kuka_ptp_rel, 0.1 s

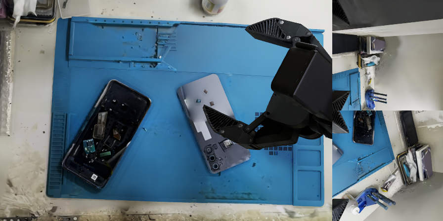R joints -13 -54 28 -131 -32 52 21, 430 -107 149, 42 59 -69, 87 -48 12, 108. L joints 73 9 6 -148 9 -3 -4, 261 226 209, 95 -13 -27, -13 -99 3, 108. Camera 305 -1 709, 11 -6 -99, -1 -100 6

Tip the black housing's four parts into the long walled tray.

R: PTP_REL {A1 -3.16, A2 0.51, A3 3.91, A4 1.64, A5 2.85, A6 -1.09, A7 3.66}
